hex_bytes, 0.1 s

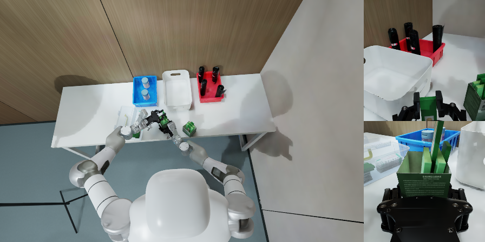R -139 1234 502, -56 25 79, 82 0 58, 66. L -140 1104 525, 80 14 59, 60 -1 -80, 23. Camera 1286, -1 92 39, 100 1 0

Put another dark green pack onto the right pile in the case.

8008008008008008001FB8FC8017FC800800800CD1
